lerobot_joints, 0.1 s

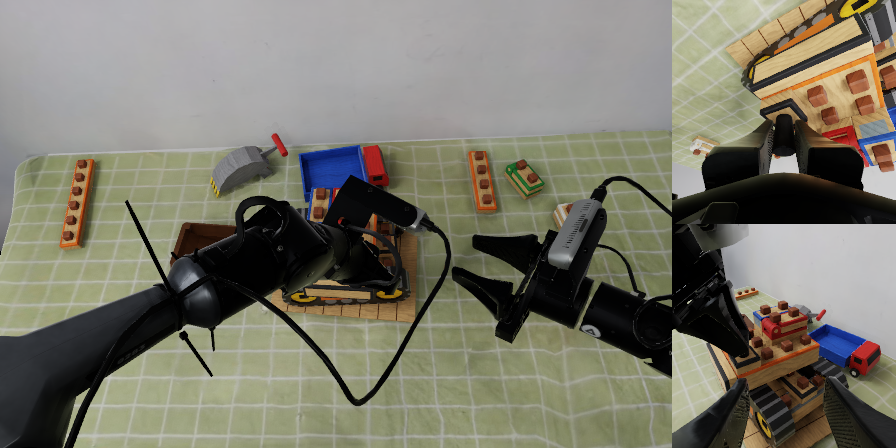R joints -6 84 -23 -70 -65 36, 292 -134 191, 55 81 -20, 83 -56 0, 46. L joints -44 97 -72 8 38 -17, 317 -2 154, 41 -29 -86, 57 82 -1, 17. Camera 13 -3 711, 54 5 -84, 1 -100 -5
{"right_j1.pos": -6.4, "right_j2.pos": 84.3, "right_j3.pos": -23.4, "right_j4.pos": -70.4, "right_j5.pos": -65.4, "right_j6.pos": 36.1, "right_grip.pos": 46, "left_j1.pos": -44.3, "left_j2.pos": 97.3, "left_j3.pos": -72.0, "left_j4.pos": 8.4, "left_j5.pos": 37.8, "left_j6.pos": -17.5, "left_grip.pos": 17}

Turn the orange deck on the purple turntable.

{"right_j1.pos": -6.4, "right_j2.pos": 84.3, "right_j3.pos": -23.4, "right_j4.pos": -70.4, "right_j5.pos": -65.4, "right_j6.pos": 36.1, "right_grip.pos": 45, "left_j1.pos": -43.1, "left_j2.pos": 96.5, "left_j3.pos": -70.9, "left_j4.pos": 5.2, "left_j5.pos": 37.2, "left_j6.pos": -10.9, "left_grip.pos": 1}
